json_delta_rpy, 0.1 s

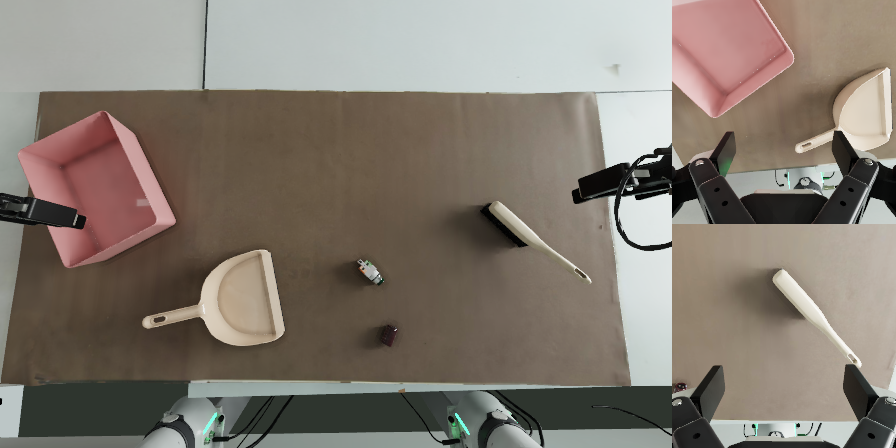R 545 -409 341, -7 -4 -100, 4 -100 4, 88. L 518 443 312, -9 1 -100, -13 -99 0, 88. Camera 456 -1 756, 12 0 -99, -1 -100 0

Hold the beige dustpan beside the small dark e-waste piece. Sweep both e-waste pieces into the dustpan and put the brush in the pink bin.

{"right": {"position": {"x": -8.2, "y": -12.1, "z": -20.4}, "rotation": {"roll": 0.0, "pitch": 0.9, "yaw": 4.7}, "grip": 0.90}, "left": {"position": {"x": -15.8, "y": -5.5, "z": -12.4}, "rotation": {"roll": -1.4, "pitch": -1.4, "yaw": -5.7}, "grip": 0.92}}
